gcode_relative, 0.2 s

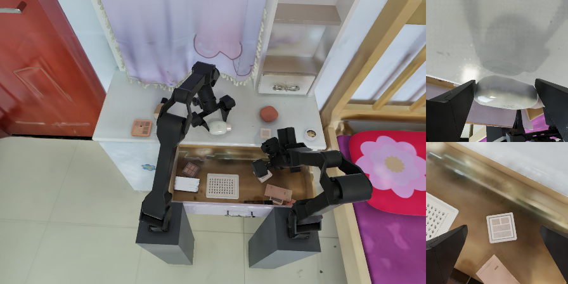R 257 -157 -33, 36 23 -91, 47 -88 -3, 86. L 378 56 39, -26 -27 -93, 53 -84 9, 66. Camera -193 48 876, 51 2 -86, 4 -100 1

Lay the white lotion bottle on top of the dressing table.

T1 G91 G1 X-3.5 Y-0.1 Z-41.6 A0.0 B-2.3 C3.2 S85.8
T2 G91 G1 X0.2 Y0.7 Z-12.6 A-0.2 B0.0 C-0.1 S32.2
